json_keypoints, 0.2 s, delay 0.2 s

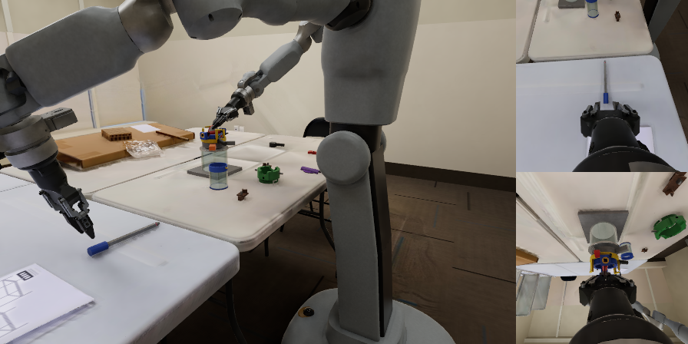R 519 2 172, 5 88 -47, -100 6 1, 4. L 371 622 58, -2 -34 -94, -100 6 0, 38. Camera -246 975 371, 49 -82 -29, -86 -51 0
{"right": {"points": [513.8, -103.5, 228.7, 531.3, 1.3, 171.7, 507.5, 2.7, 171.9]}, "left": {"points": [373.7, 662.8, 171.1, 342.3, 623.4, 58.4, 400.3, 620.1, 58.4]}}

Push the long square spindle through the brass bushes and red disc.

{"right": {"points": [513.9, -103.4, 228.9, 529.5, 1.4, 171.8, 509.5, 2.5, 171.9]}, "left": {"points": [374.9, 655.1, 154.4, 343.1, 615.8, 41.8, 401.1, 612.4, 41.6]}}
